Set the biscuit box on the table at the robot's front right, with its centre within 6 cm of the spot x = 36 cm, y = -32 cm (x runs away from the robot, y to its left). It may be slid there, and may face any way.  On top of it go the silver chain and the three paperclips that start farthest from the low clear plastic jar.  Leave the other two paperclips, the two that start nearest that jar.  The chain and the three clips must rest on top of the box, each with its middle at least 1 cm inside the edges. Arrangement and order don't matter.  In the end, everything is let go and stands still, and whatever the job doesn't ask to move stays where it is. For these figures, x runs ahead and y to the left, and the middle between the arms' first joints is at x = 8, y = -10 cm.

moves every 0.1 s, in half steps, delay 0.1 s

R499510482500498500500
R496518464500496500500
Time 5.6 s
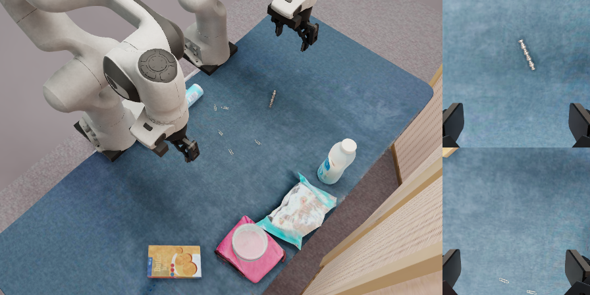C563 R473716355498600500422499562085e383631430 L554715445502600499426502567085e464632525

R493534439500492500500
R487548417501488503500
R485556410503488503500
R485562405502486505500
R487560404502486505500
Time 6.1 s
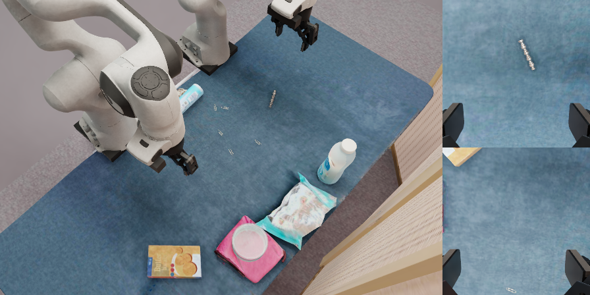C563 R472720346501600499420501559085e386629426 L554715445502600499426502567085e464632525

R489556400502484505500
R490554399502484505500
R489554396502484505500
R489556396500486506500
R489558396500486506500
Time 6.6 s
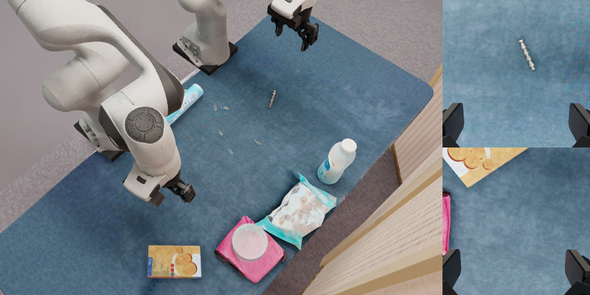C563 R470729328502600500415502553085e397624415 L554715445502600499426502567085e464632525

R489558396500484506500
R487558395501484507500
R487558395502484505500
R487558395502484505500
R491556401503486503500
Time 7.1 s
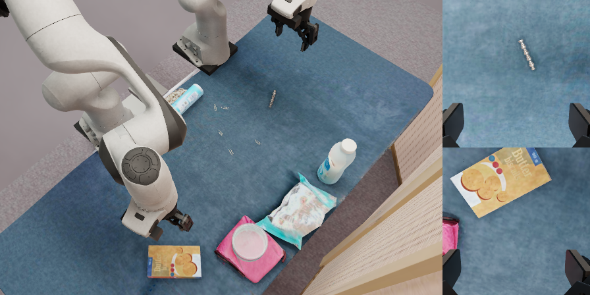C563 R468738312501600499411501546085e407623402 L554715445502600499426502567085e464632525

R496546425503490503500
R498542436504492502500
R500536446502492501500
R499532450503492499500
R497530454503492499500
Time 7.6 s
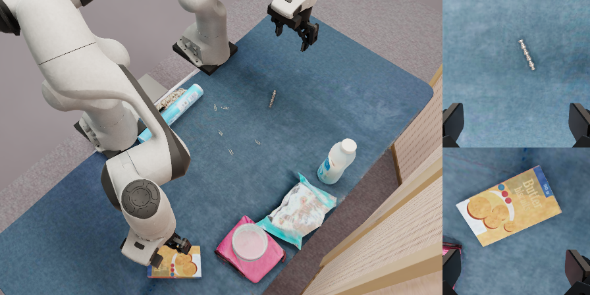C563 R467744301499600499409500542085e416624393 L554715445502600499426502567085e464632525

R497526460503494499500
R497524464
R500524470
R499522471503494499500
R499522471503494499500
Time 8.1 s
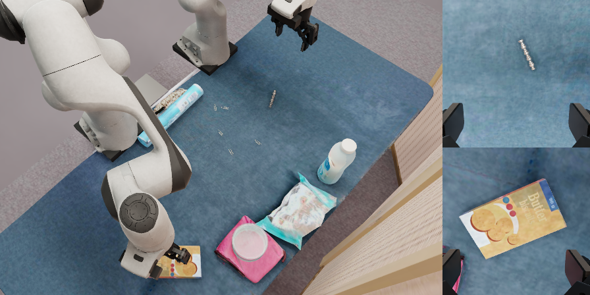C563 R466746296500600499408500540085e419625389 L554715445502600499426502567085e464632525

R499522471
R499520476
R499518480
R499516487
R500514489
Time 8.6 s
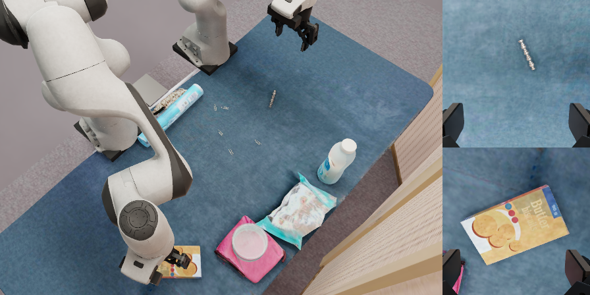C563 R466747294500600499408500539085e421626387 L554715445502600499426502567085e464632525

R499512491
R499508493
R500504496
hold
hold
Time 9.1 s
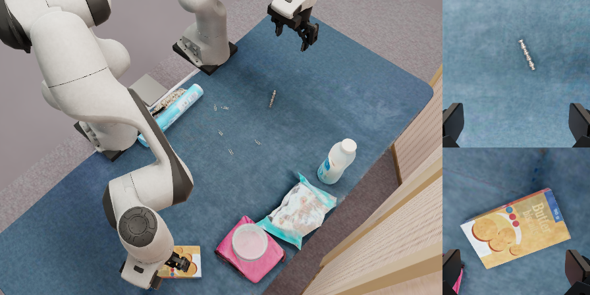C563 R466749292500600500407500538085e422627385 L554715445502600499426502567085e464632525

hold
R501498503
R500498504
R500498504
R500498504
R500498504
R500498504
R499522493500490500500
R496544483500482500500
R493572469500474500500
R490594461499470502500
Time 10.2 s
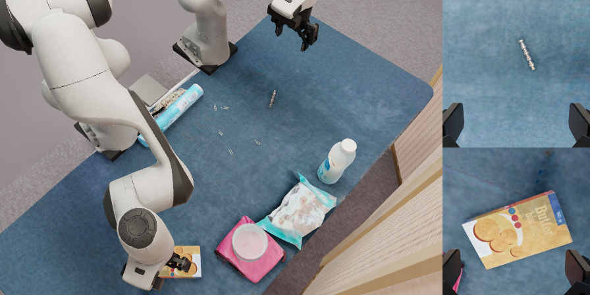C563 R466752291501600500405501531085e424628382 L554715445502600499426502567085e464632525

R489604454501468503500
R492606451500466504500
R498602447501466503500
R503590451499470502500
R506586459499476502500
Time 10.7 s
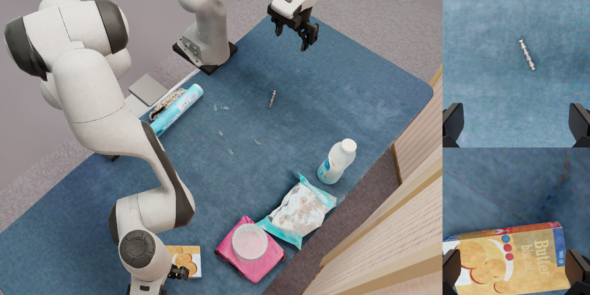C563 R463769284500600500401500510085e432634372 L554715445502600499426502567085e464632525

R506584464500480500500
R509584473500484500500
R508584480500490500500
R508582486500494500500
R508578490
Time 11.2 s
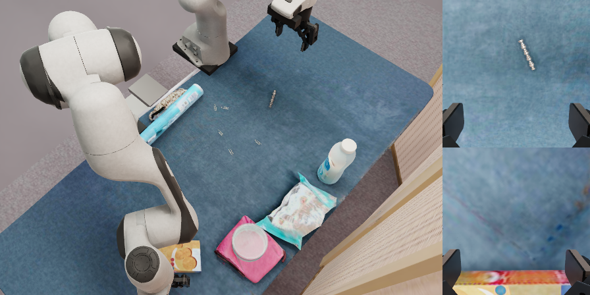C563 R463784281500600500400500501085e437642363 L554715445502600499426502567085e464632525

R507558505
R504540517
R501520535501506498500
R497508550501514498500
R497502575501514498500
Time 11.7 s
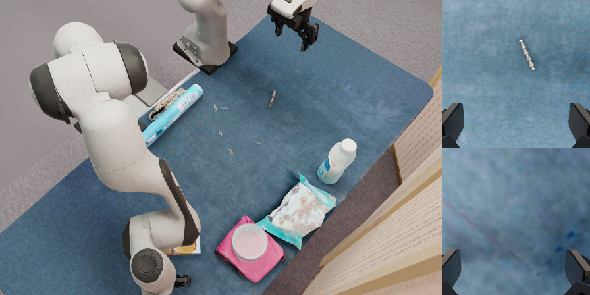C563 R462792283499600500400499501085e440646359 L554715445502600499426502567085e464632525

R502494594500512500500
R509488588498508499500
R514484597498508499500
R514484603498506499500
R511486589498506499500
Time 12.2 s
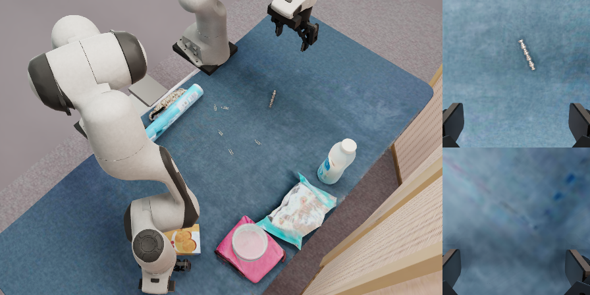C563 R462793297499600501400499505085e439642364 L554715445502600499426502567085e464632525

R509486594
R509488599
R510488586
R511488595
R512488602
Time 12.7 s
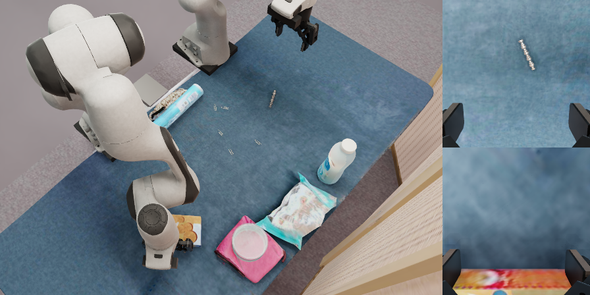C563 R463793311499600500400499506085e439638370 L554715445502600499426502567085e464632525

R511488589
R513488596
R511488600501506498500
R509488588499506497500
R510490593
